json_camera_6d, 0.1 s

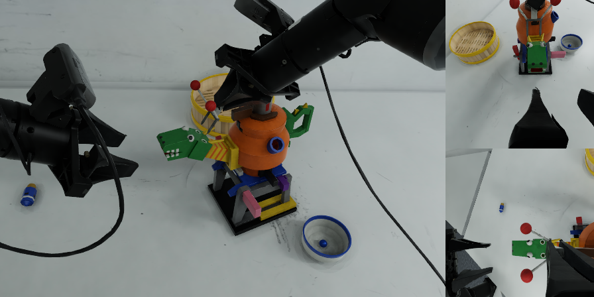R 3 -72 462, -67 34 66, 73 19 65, 10. L -131 6 408, 62 20 76, 47 68 -56, 50. Camera 515, 1 -74 -67
{"right": {"position": [0.003, -0.072, 0.462], "rotation": [-0.098, -0.922, 0.376, 0.733, 0.188, 0.653], "gripper": 0.010}, "left": {"position": [-0.131, 0.006, 0.408], "rotation": [0.632, -0.701, -0.330, 0.467, 0.684, -0.560], "gripper": 0.050}}

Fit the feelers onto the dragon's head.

{"right": {"position": [0.001, -0.066, 0.463], "rotation": [-0.111, -0.916, 0.385, 0.736, 0.184, 0.652], "gripper": 0.000}, "left": {"position": [-0.131, 0.005, 0.408], "rotation": [0.632, -0.701, -0.330, 0.467, 0.684, -0.560], "gripper": 0.050}}
